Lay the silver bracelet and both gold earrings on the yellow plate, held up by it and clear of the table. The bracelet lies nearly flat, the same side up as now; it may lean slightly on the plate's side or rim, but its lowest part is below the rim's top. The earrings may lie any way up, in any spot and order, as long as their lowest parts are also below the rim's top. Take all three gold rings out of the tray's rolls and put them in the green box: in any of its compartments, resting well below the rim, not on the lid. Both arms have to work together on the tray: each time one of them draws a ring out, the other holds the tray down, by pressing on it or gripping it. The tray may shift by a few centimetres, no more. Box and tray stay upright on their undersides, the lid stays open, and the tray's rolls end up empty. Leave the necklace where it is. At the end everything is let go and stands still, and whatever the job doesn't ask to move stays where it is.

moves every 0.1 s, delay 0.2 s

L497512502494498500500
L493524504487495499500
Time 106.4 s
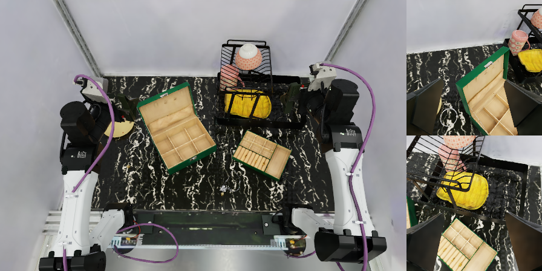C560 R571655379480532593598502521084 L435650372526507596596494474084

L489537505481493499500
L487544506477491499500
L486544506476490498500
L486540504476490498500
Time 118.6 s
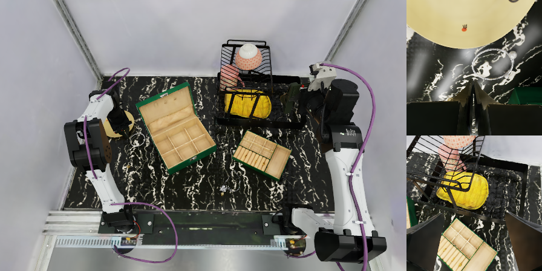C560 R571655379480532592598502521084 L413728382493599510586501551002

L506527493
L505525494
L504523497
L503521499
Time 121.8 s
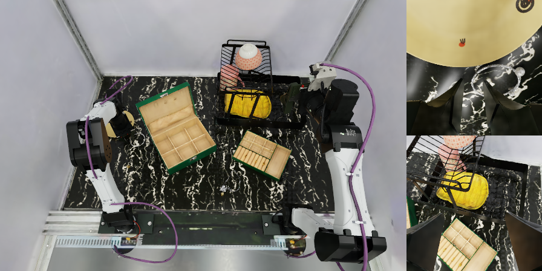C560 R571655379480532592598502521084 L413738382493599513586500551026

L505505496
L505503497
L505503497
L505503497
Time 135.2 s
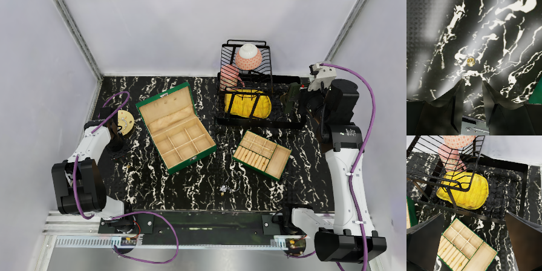C560 R571655379480532592598502521083 L417727351492599514587500549024

L502520494
L502518494
L502516494
L502514494
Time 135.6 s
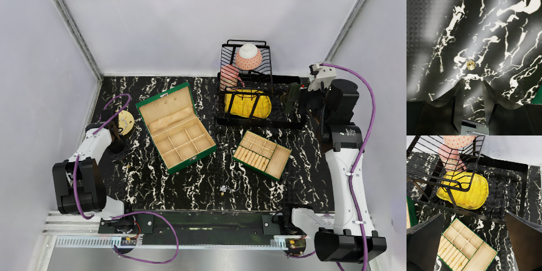C560 R571655379480532592598502521083 L417729351492599515587500549024

L502512494
L502512494
L502512493
L502512493
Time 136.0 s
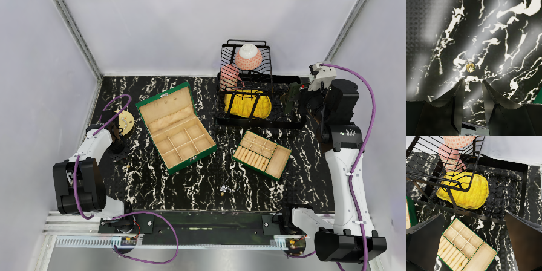C560 R571655379480532592598502521083 L417730351491598515587500549024

L502512493
L502512493
L502512493
L502511493
L502508496
L501505499
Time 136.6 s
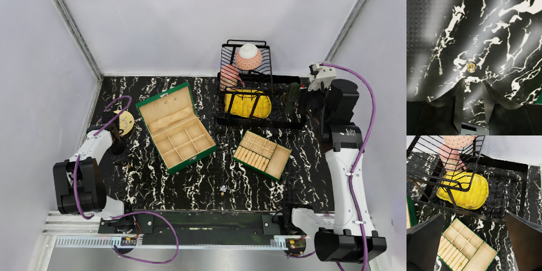C560 R571655379480532592598502521083 L417731350492599515587500549024

L501503500
L501503499
L501503499
L501503499
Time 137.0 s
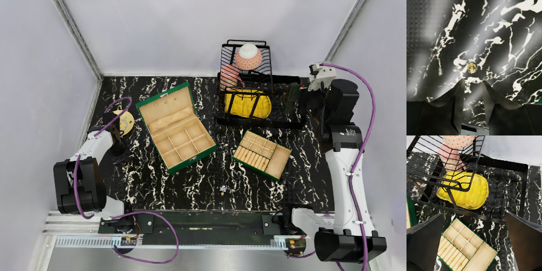C560 R571655379480532592598502521083 L417732350492599514587500549024

L501503499
L501503499
L501503499
L501503499
L501502499
L501502499
L501502499
L501502499
L498508500
L495515503
L495517502
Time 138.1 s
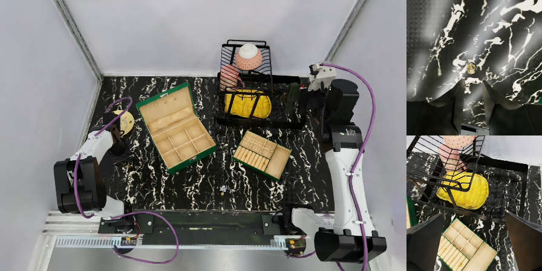C560 R571655379480532592598502521083 L417733350492599514587500549024

L496516502
L496512503
L496511504
L496509503
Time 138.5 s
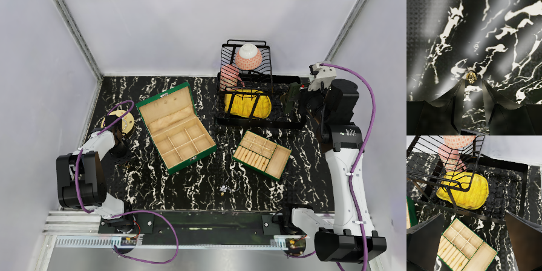C560 R571655379480532592598502521083 L418738350492599512587501549024

L497508501
L497508501
L497508501
L497508501502500500477
L497508501501500500477
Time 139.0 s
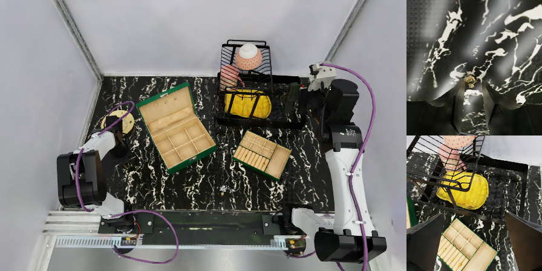C560 R571655379480532592598502521083 L417739350492599512587501549024

L495508500501500501485
L494508498500500502491
L494508498500500502491
L494508498500500502491
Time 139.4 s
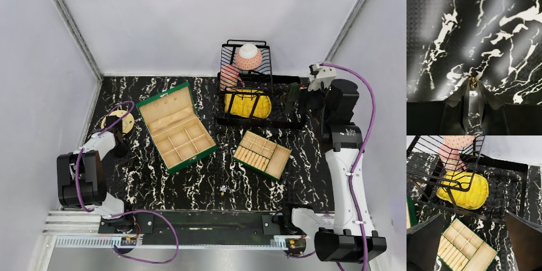C560 R571655379480532592598502521083 L418739351494599514587499549010

L494499498
L494491498
L494481498
L494471498
L494463500
L495458503
L495468502
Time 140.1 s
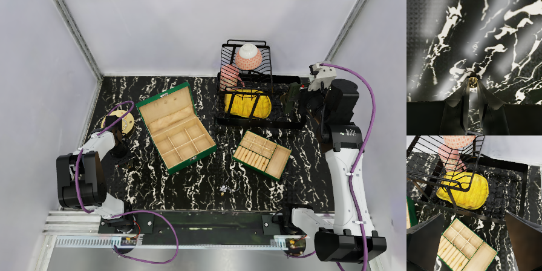C560 R571655379480532592598502521083 L418737350493599512587500549010

L496479499
L497487497
L496489499
L496489501
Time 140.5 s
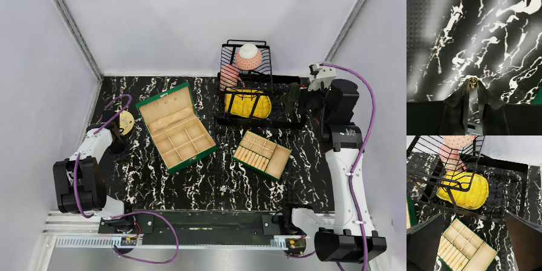C560 R571655379480532592598502521083 L418730351492599513587500549010

L496489503
L496489503
L496489503
L496489503
L496489503
L496489503
L496489504
L496491504
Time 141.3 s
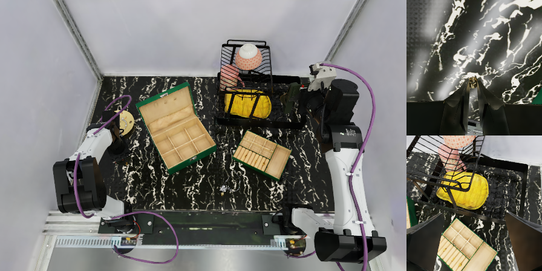C560 R571655379480532592598502521083 L418730350492599512587501549010

L498495502
hold
hold
hold
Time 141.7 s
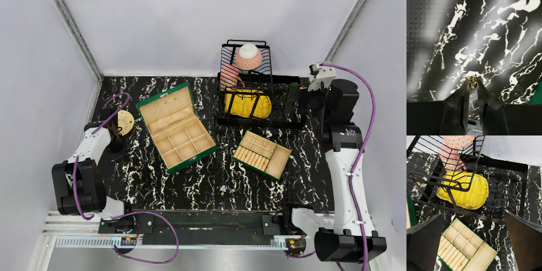C560 R571655379480532592598502521083 L417727351492599514587500549010

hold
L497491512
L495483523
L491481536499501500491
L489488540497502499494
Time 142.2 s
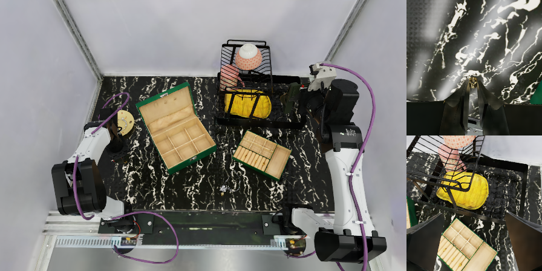C560 R571655379480532592598502521083 L417726352492599515587500549008

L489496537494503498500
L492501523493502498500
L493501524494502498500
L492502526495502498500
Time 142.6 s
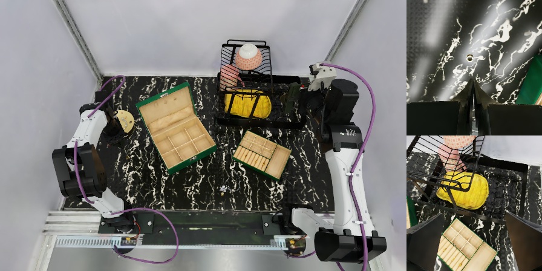C560 R571655379480532592598502521083 L412719366491598516588500548000

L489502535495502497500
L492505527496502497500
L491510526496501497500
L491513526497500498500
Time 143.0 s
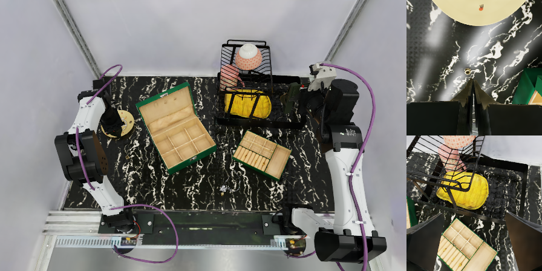C560 R571655379480532592598502521083 L409717377491598515588501547000

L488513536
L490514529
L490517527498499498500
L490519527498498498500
